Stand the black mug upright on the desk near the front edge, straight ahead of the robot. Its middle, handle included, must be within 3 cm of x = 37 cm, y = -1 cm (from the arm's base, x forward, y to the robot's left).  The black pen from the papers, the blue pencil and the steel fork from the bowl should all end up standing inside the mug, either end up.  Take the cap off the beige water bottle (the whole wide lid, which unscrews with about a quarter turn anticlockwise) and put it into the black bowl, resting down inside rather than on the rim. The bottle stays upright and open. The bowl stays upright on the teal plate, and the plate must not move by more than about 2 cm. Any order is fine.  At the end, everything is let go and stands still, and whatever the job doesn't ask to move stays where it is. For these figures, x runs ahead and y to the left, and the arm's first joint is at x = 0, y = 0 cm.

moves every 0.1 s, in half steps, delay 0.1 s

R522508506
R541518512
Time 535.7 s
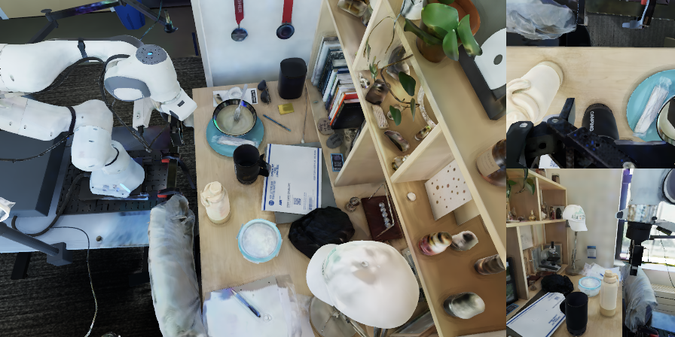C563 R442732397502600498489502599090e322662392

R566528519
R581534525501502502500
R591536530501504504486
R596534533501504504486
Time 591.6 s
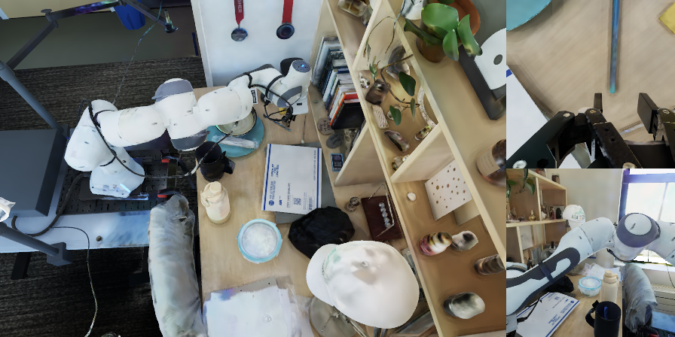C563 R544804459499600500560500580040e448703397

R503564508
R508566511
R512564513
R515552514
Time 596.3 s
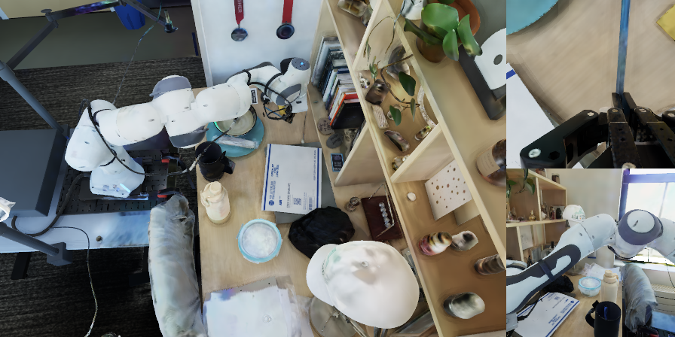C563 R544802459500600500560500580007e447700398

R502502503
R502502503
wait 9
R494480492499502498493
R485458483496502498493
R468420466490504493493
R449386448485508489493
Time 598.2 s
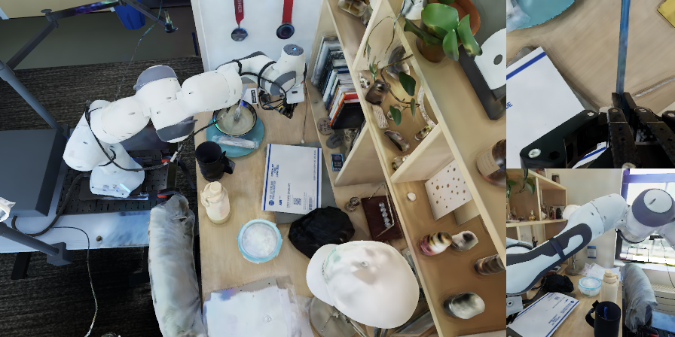C563 R541782453507600494562500578007e439685394

R415404418478512487493e389376495
R410394408475514483493
R406382395471514481493
R421412416477512485493
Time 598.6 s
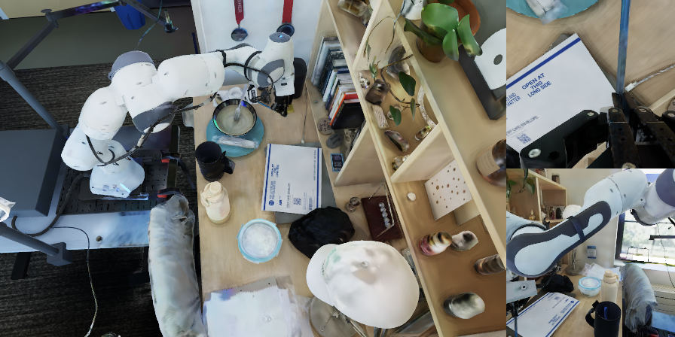C563 R533768443513598485566503575007e427670393

R417414414477512485493
R412416414477512482493
R406410403476514481493
R397402394472514479493
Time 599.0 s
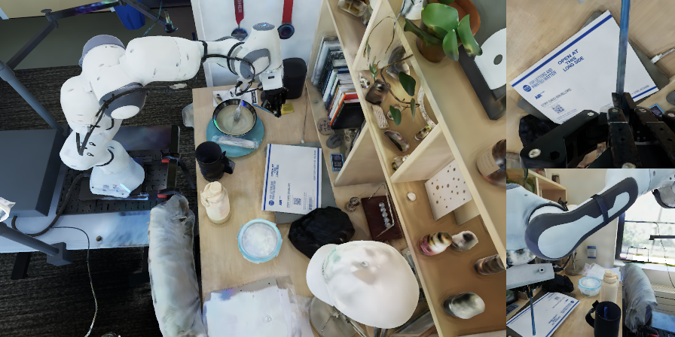C563 R525753432519595475570505571007e411657395

R395406394469514478493
R394414399466512478493
R398430406466510480493
R405440411466510480493
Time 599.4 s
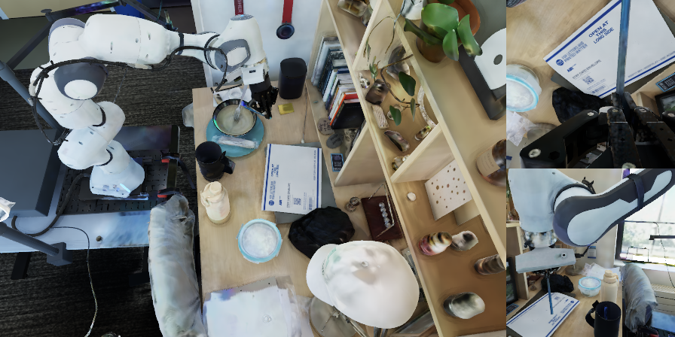C563 R515739420526589463576505565007e390649402

R409450413469510481493
R414454417469512481493
R414460420470512480493
R412462424470512480493
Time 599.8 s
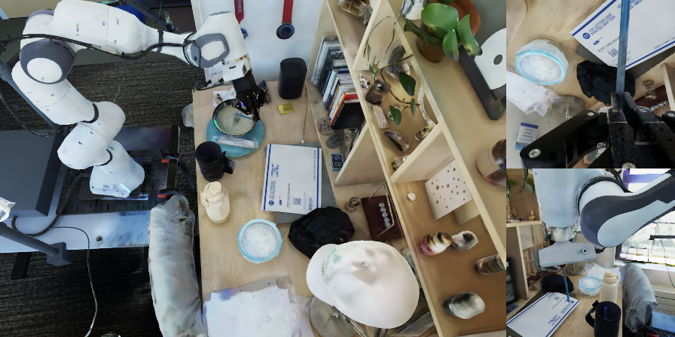C563 R505730409531581450579507561007e372647411

R408468429469514478493
R405470431469514478493e375532552
R400478435468512476493e375540550
R398484436466512478493
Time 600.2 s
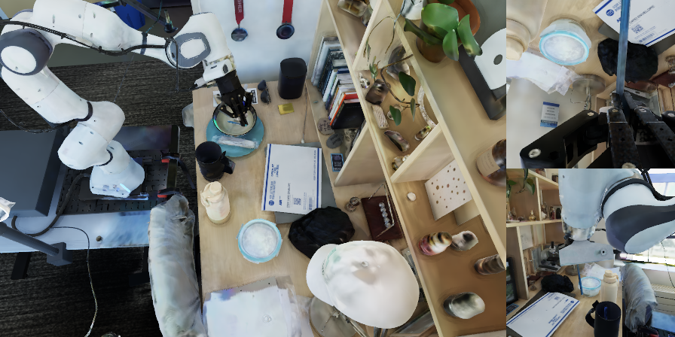C563 R494724401535572440583506555007e356650418

R397500441466512478493
R399512447466512478493
R405532458466512478493
R414546467463512477493
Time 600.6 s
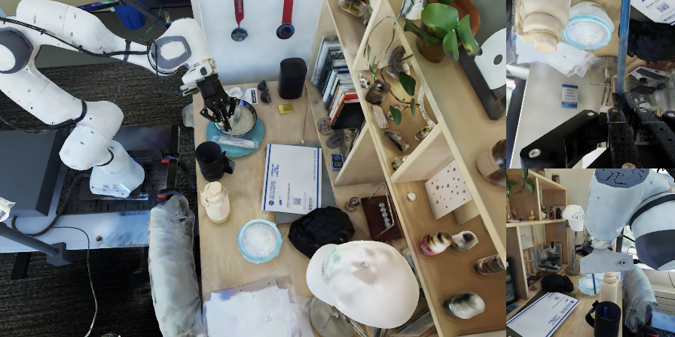C563 R481724395537562430587504549007e342655422

R426562477463510477493
R440574482463510477493
R456580488465510479493
R472584489467510482493
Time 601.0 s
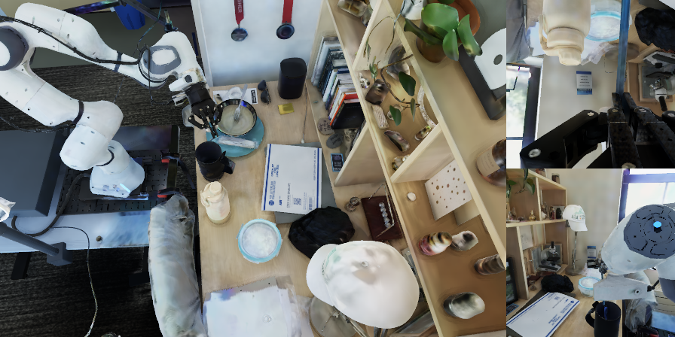C563 R470733395538550422590501544007e334661427

R485586489473508487493
R495590489481504491493
R499596496488502497493
R502596499490500500493
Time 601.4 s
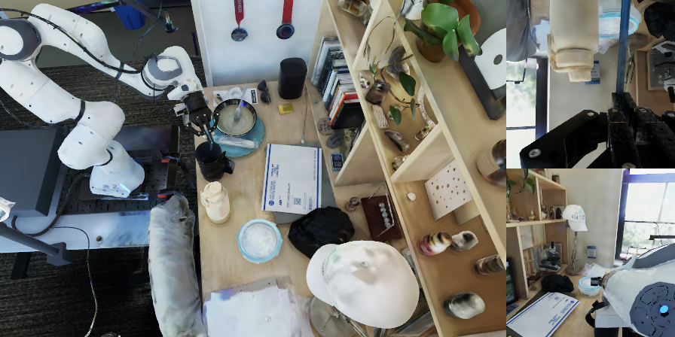C563 R466745396538539416591498540007e337663434

R503576498493500500493
R503568498494500502493
R504560499
R504556502494498502493
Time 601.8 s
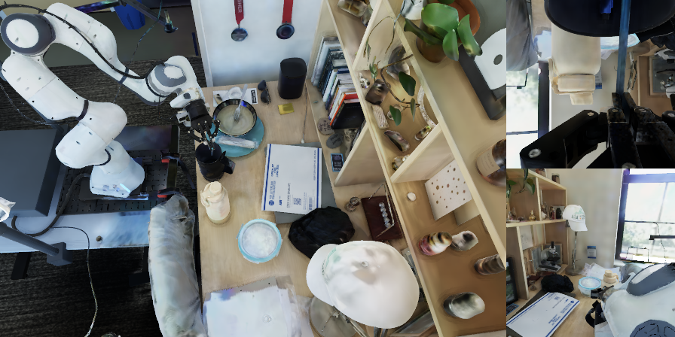C563 R465756397537538415592498540007e343663438

R505550504494498502493
R506540501494498502493
R507534500496498501493
R507532500
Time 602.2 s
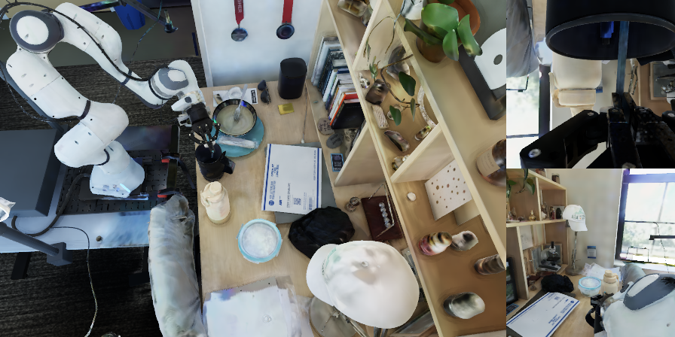C563 R465762398537538415592499539007e347663441

R506530498496496501493
R504532499494496502493
R504532499494496502493
R504528499494498502493
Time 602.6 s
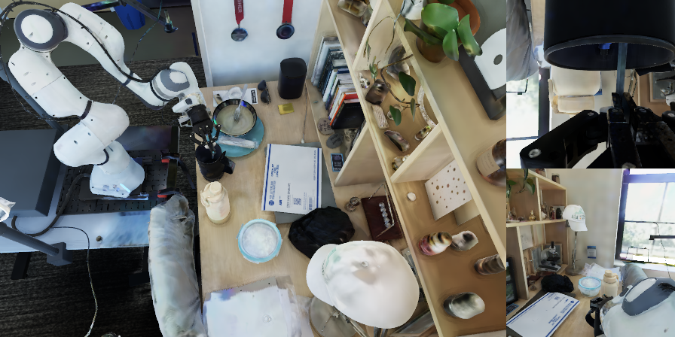C563 R465764398537538415592498539007e349663442

R505522496496498501493
R505518496
R505514496
R503514498494498502493
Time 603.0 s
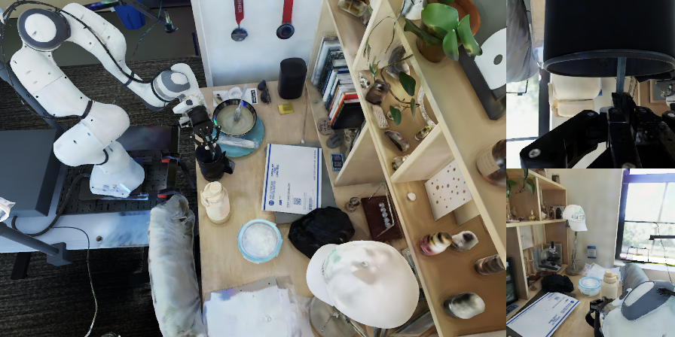C563 R465766398537538415592498539007e351664443

R503514498494498502493
R502512496
R502506496
hold
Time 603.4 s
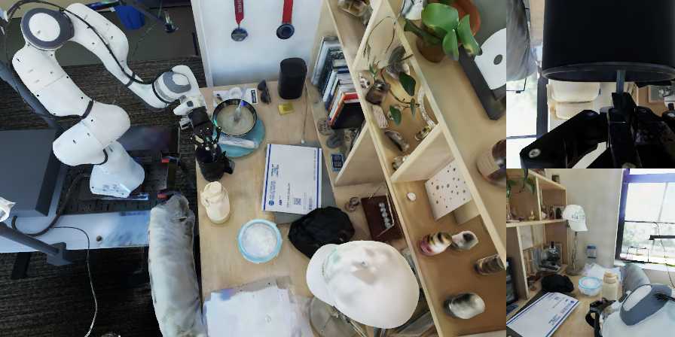C563 R466768398537537415592500540007e352664444

hold
hold
hold
R497496500
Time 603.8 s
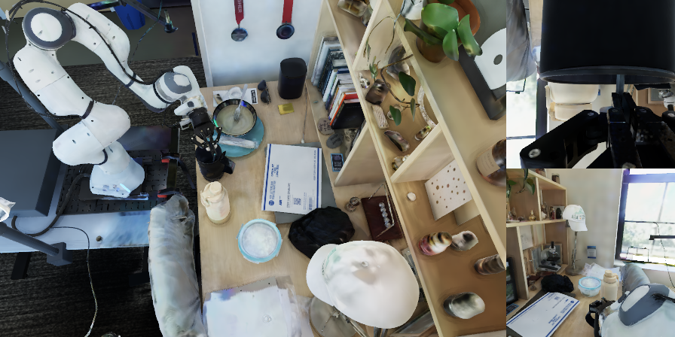C563 R466768398537537415592500540007e354663444

R497496500
R497496500
hold
hold
hold
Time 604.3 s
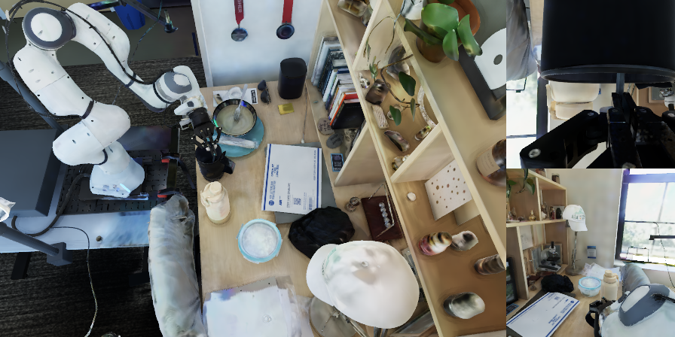C563 R466768398537536415592500540007e354663444

hold
R498500501500498500514
R498500501500498500511
R499498498500500500511
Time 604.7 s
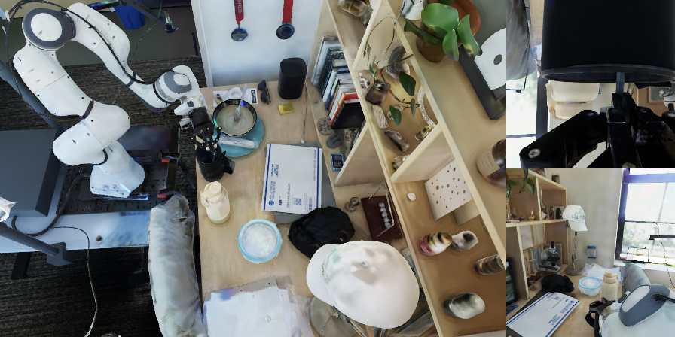C563 R466768398537536415592500540012e353663444

hold
R499472496
R499448496
R502428499501496504500
